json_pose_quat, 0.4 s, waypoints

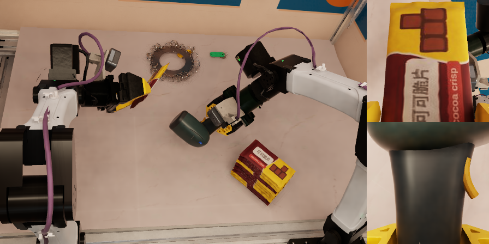R 313 -47 121, -2 57 -82, 75 55 37, 38. L 325 152 215, 25 -93 -27, -35 -35 87, 66. Camera -239 205 887, 58 -18 -80, -10 -98 14
{"right": {"position": [0.313, -0.047, 0.121], "rotation": [0.132, -0.391, -0.870, -0.270], "gripper": 0.038}, "left": {"position": [0.325, 0.152, 0.215], "rotation": [0.568, 0.794, -0.071, 0.207], "gripper": 0.066}}

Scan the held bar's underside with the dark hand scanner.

{"right": {"position": [0.339, -0.049, 0.073], "rotation": [0.143, -0.456, -0.851, -0.218], "gripper": 0.000}, "left": {"rotation": [0.570, 0.792, -0.070, 0.207], "gripper": 0.025}}
